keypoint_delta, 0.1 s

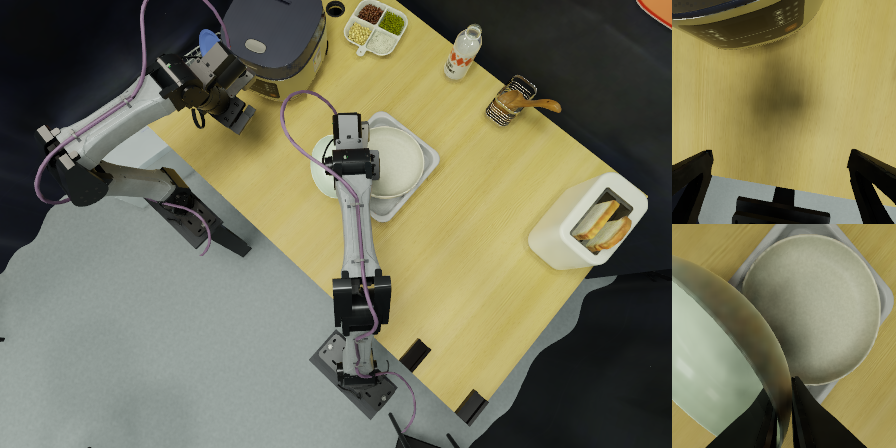R 60 913 335, 21 92 33, 98 -21 -2, 9. L -246 870 464, 10 94 32, 80 11 -59, 89. Camera 1072, 0 98 21, 100 0 0

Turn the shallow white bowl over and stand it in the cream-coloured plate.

R536502501476504492459515486 L500500500497500502504501497
